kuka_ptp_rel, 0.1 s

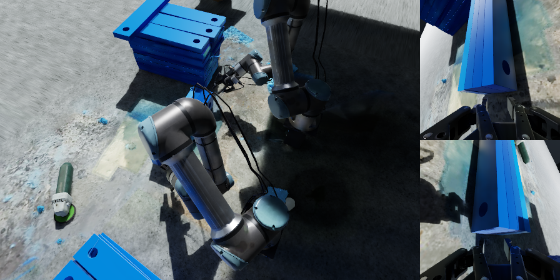R joints 45 -47 136 -186 -45 36, 522 -372 105, 56 44 -70, 77 4 64, 40. L joints 67 -33 142 -244 -97 -109, 491 209 106, 60 -38 -70, -77 -3 -64, 41. Camera 57 624 1212, 25 -49 -83, -89 -46 0

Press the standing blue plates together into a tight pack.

R: PTP_REL {A1 1.09, A2 -1.48, A3 -2.39, A4 4.42, A5 -1.20, A6 1.24}
R: GRIP(80.9)
L: PTP_REL {A1 0.89, A2 -3.09, A3 -1.75, A4 7.67, A5 -0.87, A6 0.48}
L: GRIP(81.6)
